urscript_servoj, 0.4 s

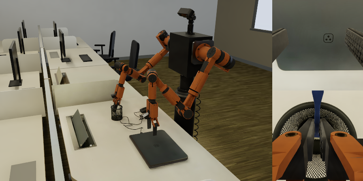R joints 143 -94 -117 -73 14 107 26, 530 -118 74, 28 1 -96, 5 -100 0, 6. L joints -119 -88 103 -110 -14 138 -20, 450 399 143, -2 -1 -100, -1 -100 1, 73. Camera 989 1615 880, -32 -88 -34, -94 34 0
servoj([2.4920, -1.6441, -2.0444, -1.2774, 0.2453, 1.8721, 0.4501]) # right
rq_move(232) # right
servoj([-2.0723, -1.5274, 1.7989, -1.9251, -0.2425, 2.4101, -0.3507]) # left
rq_move(0) # left

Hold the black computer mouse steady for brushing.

servoj([2.5226, -1.6494, -2.0263, -1.3013, 0.2519, 1.9260, 0.4487]) # right
rq_move(255) # right
servoj([-2.0725, -1.5296, 1.8018, -1.9199, -0.2409, 2.4054, -0.3519]) # left
